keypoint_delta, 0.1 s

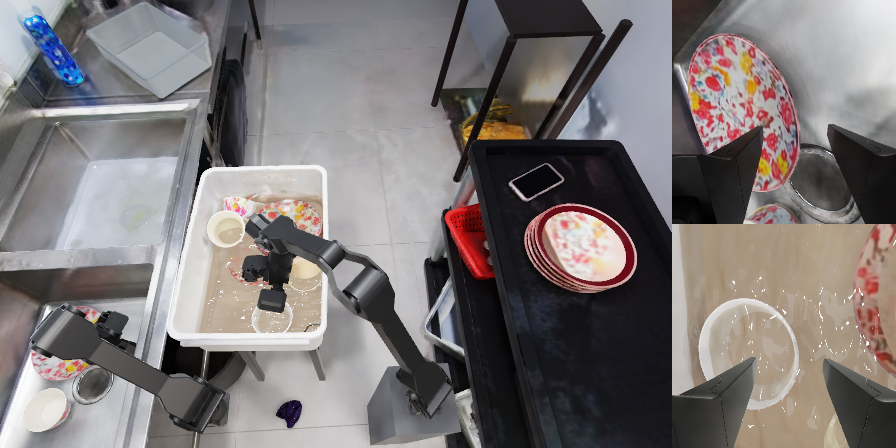R -168 926 355, -24 93 -28, 5 30 95, 49. L -669 1088 271, -51 83 22, 80 55 -23, 51. Camera 920, -1 85 52, 100 1 0

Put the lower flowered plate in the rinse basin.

R504485501496499499497500509 L504486500504502499497497501
